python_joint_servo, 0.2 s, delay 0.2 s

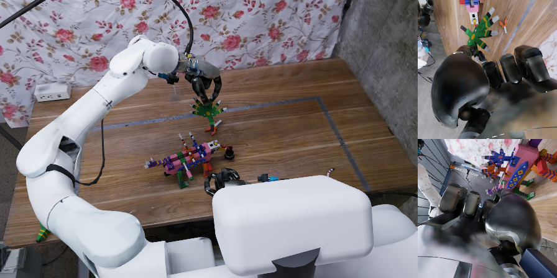R joints -62 -52 -38 -111 -137 -17 -39, 395 29 134, 82 50 -26, 38 -83 -40, 0, tips 7 -168 230, 6 -172 232, 9 -149 145, 31 -152 139, 49 -153 126. L joints -19 45 65 -101 2 0 -56, 541 3 326, -29 -12 -95, 84 -51 -19, 5, tips -28 163 220, -28 177 218, -17 158 128, 3 162 122, 21 171 111. Camera -174 120 1060, 61 -9 -78, -15 -99 0
right.servo_j([-1.080, -0.909, -0.655, -1.940, -2.399, -0.294, -0.686])
right.gripper.move(0.000)
right.move_thumb(0.007, -0.168, 0.230)
right.move_index(0.006, -0.172, 0.232)
right.move_middle(0.009, -0.149, 0.145)
right.move_ring(0.031, -0.152, 0.139)
right.move_little(0.049, -0.153, 0.126)
left.servo_j([-0.324, 0.784, 1.129, -1.760, 0.030, 0.003, -0.973])
left.gripper.move(0.005)
left.move_thumb(-0.028, 0.163, 0.220)
left.move_index(-0.028, 0.177, 0.218)
left.move_middle(-0.017, 0.158, 0.128)
left.move_ring(0.003, 0.162, 0.122)
left.move_little(0.021, 0.171, 0.111)

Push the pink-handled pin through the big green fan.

right.servo_j([-1.101, -0.795, -0.725, -1.835, -2.341, -0.357, -0.771])
left.servo_j([-0.287, 0.928, 1.084, -1.827, 0.049, -0.239, -0.900])
left.gripper.move(0.000)
left.move_index(-0.028, 0.178, 0.218)
